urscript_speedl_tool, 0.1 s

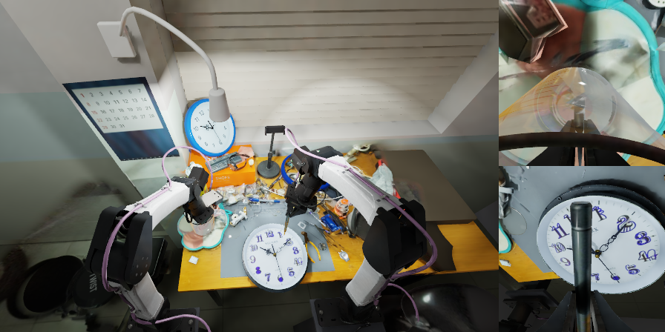R 137 648 342, -32 93 -20, 90 23 -37, 9. L -174 754 380, 8 99 10, 75 0 -67, 6. Camera 822, 0 76 65, 100 0 0

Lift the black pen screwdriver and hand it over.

speedl(in_tool([-0.027, -0.126, 0.032, 0.24, -0.13, 0.38]), a=5) # right
rq_move(236) # right
speedl(in_tool([0.004, 0.002, 0.001, 0.01, -0.04, 0.01]), a=5) # left
rq_move(246) # left
